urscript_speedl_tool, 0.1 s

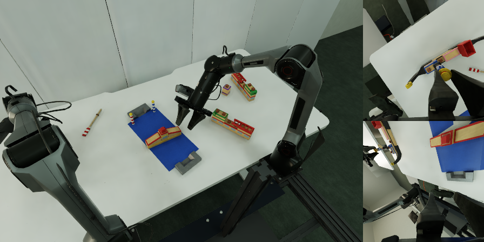R 12 615 487, -47 69 -55, 75 64 16, 50. L -479 636 387, -25 97 -4, 5 5 100, 29. Camera 804, 0 78 63, 100 0 0

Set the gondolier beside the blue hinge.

speedl(in_tool([0.000, 0.000, 0.000, 0.00, 0.00, 0.00]), a=5) # right
rq_move(125) # right
speedl(in_tool([0.000, 0.000, 0.000, 0.00, 0.00, 0.00]), a=5) # left
rq_move(255) # left
